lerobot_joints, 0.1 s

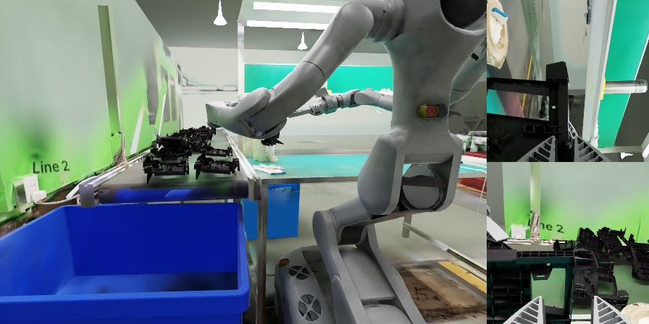R joints -40 -14 -30 -72 16 -20 65, 609 167 246, 10 96 -26, 99 -8 7, 39. L joints 105 41 -32 -96 -143 59 10, 522 293 257, 76 -65 0, -1 -2 100, 12. Camera -617 553 242, 98 -11 -19, -12 -99 0
{"right_j1.pos": -39.9, "right_j2.pos": -13.8, "right_j3.pos": -30.4, "right_j4.pos": -71.9, "right_j5.pos": 15.5, "right_j6.pos": -19.6, "right_j7.pos": 65.3, "right_grip.pos": 33, "left_j1.pos": 105.0, "left_j2.pos": 41.4, "left_j3.pos": -31.7, "left_j4.pos": -96.5, "left_j5.pos": -143.2, "left_j6.pos": 58.8, "left_j7.pos": 9.9, "left_grip.pos": 10}

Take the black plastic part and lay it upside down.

{"right_j1.pos": -38.2, "right_j2.pos": -13.6, "right_j3.pos": -30.2, "right_j4.pos": -69.8, "right_j5.pos": 16.1, "right_j6.pos": -18.4, "right_j7.pos": 66.7, "right_grip.pos": 33, "left_j1.pos": 103.6, "left_j2.pos": 39.9, "left_j3.pos": -29.2, "left_j4.pos": -95.1, "left_j5.pos": -145.8, "left_j6.pos": 59.1, "left_j7.pos": 8.3, "left_grip.pos": 0}
